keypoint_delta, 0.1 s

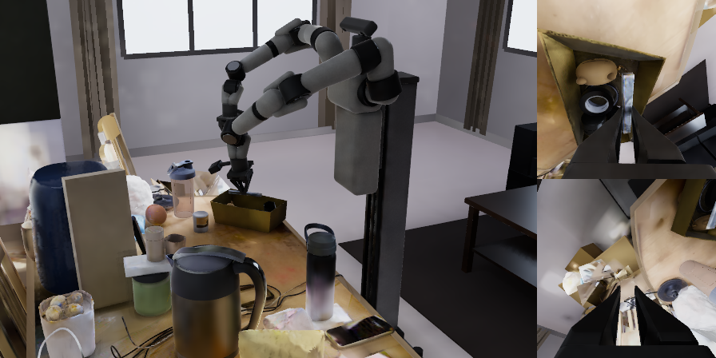R -141 633 2169, 0 100 -1, -36 -1 -93, 21. L -83 747 1932, 13 97 19, 28 -22 94, 13. Camera 845, 0 34 94, 100 0 0

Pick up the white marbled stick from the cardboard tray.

R500500500499500495502500504 L501498501495502489503497513
